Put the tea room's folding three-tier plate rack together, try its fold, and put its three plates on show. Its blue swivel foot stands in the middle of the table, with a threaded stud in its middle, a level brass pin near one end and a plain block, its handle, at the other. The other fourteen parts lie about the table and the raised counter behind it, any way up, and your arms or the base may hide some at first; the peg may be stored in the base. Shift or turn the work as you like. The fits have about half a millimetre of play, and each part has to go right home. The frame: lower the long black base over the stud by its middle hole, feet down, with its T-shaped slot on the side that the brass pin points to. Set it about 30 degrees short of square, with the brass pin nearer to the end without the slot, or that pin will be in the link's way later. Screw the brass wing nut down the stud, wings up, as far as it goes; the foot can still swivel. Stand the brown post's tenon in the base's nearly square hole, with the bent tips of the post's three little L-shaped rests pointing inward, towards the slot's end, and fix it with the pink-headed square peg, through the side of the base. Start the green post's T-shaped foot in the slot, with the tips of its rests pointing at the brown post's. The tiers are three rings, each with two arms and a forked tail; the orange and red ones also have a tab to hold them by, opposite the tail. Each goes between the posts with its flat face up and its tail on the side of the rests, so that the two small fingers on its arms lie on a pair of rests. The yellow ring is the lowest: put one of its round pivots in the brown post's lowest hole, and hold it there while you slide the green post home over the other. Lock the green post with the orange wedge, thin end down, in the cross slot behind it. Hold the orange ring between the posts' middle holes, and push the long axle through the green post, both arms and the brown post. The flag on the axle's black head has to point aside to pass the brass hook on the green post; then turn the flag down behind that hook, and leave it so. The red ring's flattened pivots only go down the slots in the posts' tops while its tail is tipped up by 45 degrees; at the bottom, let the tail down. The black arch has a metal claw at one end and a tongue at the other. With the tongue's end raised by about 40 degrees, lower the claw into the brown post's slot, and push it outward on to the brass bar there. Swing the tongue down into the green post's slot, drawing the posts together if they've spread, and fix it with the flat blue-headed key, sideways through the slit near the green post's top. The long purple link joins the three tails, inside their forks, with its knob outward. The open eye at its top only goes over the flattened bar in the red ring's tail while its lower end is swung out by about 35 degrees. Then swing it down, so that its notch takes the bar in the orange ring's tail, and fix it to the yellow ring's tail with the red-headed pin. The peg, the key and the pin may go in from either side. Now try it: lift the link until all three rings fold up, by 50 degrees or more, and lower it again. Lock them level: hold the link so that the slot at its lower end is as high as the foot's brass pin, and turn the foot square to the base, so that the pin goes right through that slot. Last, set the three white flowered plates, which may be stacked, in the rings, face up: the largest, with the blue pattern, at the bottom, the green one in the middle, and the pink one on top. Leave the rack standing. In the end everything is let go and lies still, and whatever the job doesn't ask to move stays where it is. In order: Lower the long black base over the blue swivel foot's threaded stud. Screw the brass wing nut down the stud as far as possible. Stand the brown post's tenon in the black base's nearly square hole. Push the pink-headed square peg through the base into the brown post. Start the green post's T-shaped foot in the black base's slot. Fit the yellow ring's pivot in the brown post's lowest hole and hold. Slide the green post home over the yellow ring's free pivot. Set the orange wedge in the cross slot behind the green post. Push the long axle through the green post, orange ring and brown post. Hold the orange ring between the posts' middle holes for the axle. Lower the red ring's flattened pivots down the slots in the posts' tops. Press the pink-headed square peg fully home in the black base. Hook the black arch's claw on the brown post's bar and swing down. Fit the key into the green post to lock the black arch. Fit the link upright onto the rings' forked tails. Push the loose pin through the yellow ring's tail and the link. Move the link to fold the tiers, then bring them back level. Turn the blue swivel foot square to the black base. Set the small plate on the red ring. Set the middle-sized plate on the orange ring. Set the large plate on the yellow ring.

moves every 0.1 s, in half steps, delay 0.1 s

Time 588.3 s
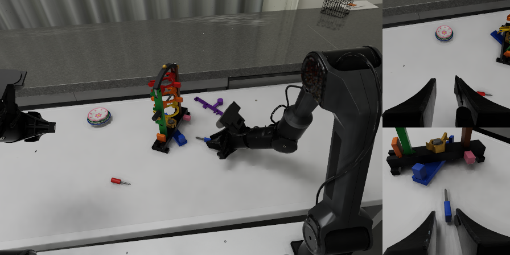C544 R510645384427555541550502587021 L420594349499572569600505495025

R486496514506500501500
R489490511506500501500
R491488511506500501500
R491488511506498501500
R491488509506498501500
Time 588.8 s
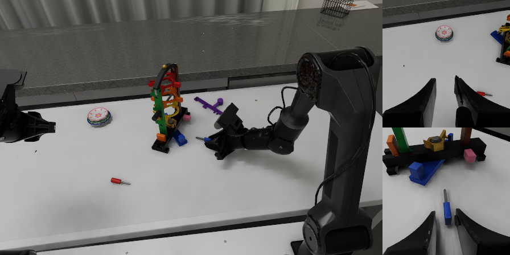C544 R509646385427555542551502586021 L420594349499572569600505496025

R491488509506498501500
R493490507
R497492504
R499494504
R500496502
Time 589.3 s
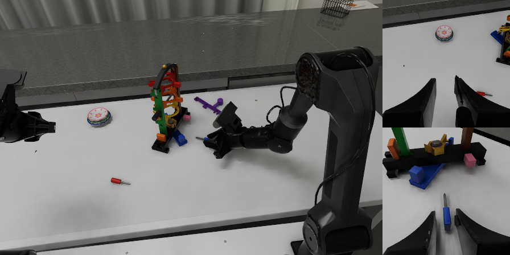C544 R508645386427553542550501587021 L420594349499572569600505496025

hold
hold
hold
R500498500500500500480
R500498500500500500480
R500498500500500500494
R500498500500500500494
R500498500500500500494
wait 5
R498478500
R498454498
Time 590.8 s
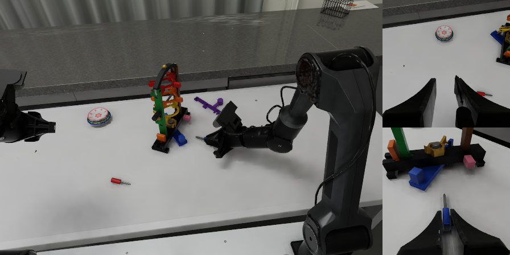C544 R508644386427553542550500587007 L420594349499572569600505496025

R496434497504498498494
R496426497509496495494
R498450498507498495494
R496464499517498492494
R492472497529498488494
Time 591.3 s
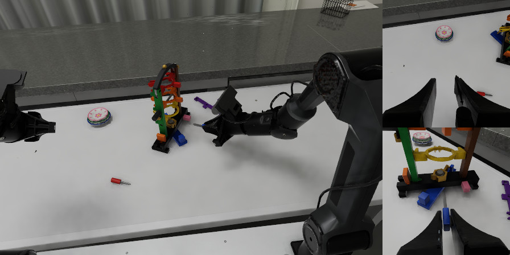C544 R507630386426550544547494588007 L420594349499572569600505496025

R490472497538498485494
R492476497540498485494
R496482497540500483494
R498484496540502481494
R498484496540500481494
